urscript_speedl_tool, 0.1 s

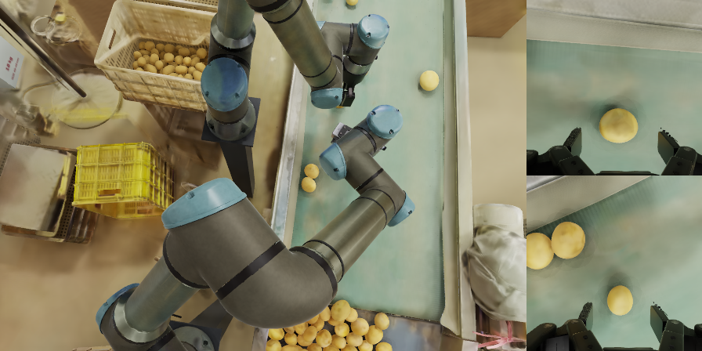R 264 985 295, -1 100 1, 55 0 83, 63. L 262 997 537, -1 100 0, 6 0 100, 80. Camera 1526, 0 97 25, 100 0 0

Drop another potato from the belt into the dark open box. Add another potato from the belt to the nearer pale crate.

speedl(in_tool([-0.002, 0.002, 0.117, 0.00, 0.00, 0.00]), a=5) # right
rq_move(70) # right
speedl(in_tool([-0.005, 0.000, 0.113, 0.00, 0.00, 0.00]), a=5) # left
rq_move(23) # left
